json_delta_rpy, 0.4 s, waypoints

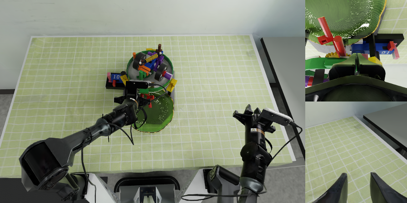R 238 -415 230, 81 -40 -43, -45 -89 -2, 26. L 347 45 146, 64 -7 -76, 9 100 -1, 0. Camera -3 1 868, 41 -4 -91, -4 -100 3

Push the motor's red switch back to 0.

{"right": {"position": {"x": 0.0, "y": -0.2, "z": 0.0}, "grip": 0.26}, "left": {"position": {"x": -8.3, "y": 13.2, "z": 26.5}, "rotation": {"roll": -2.1, "pitch": 3.8, "yaw": 1.3}}}
